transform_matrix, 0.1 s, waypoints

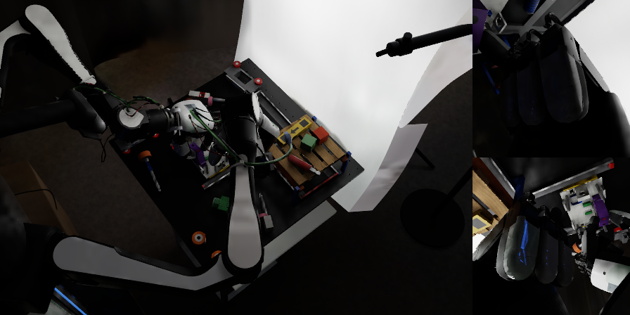R 397 -86 150, -49 47 -73, -83 1 57, 87, tips 32 126 72, 34 14 80, 23 74 6, 39 72 -7, 54 70 -20. L 375 17 68, -5 -63 -77, 100 -8 0, 17, tips 36 -95 72, 35 -51 75, 19 -74 13, 34 -73 -1, 48 -73 -14. Camera 27 -540 1142, 33 39 -86, 76 -65 0
right matrix: -0.276 -0.825 -0.493 0.397 -0.881 0.012 0.473 -0.086 -0.385 0.565 -0.730 0.150; gripper: 0.087; thumb: 0.032 0.126 0.072; index: 0.034 0.014 0.080; middle: 0.023 0.074 0.006; ring: 0.039 0.072 -0.007; little: 0.054 0.070 -0.020
left matrix: 0.059 0.997 -0.050 0.375 0.773 -0.078 -0.630 0.017 -0.632 -0.002 -0.775 0.068; gripper: 0.017; thumb: 0.036 -0.095 0.072; index: 0.035 -0.051 0.075; middle: 0.019 -0.074 0.013; ring: 0.034 -0.073 -0.001; little: 0.048 -0.073 -0.014

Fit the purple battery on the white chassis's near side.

right matrix: -0.272 -0.828 -0.491 0.397 -0.882 0.011 0.471 -0.085 -0.384 0.561 -0.733 0.149; gripper: 0.092
left matrix: 0.058 0.997 -0.046 0.375 0.801 -0.074 -0.595 0.023 -0.597 -0.002 -0.803 0.066; gripper: 0.000
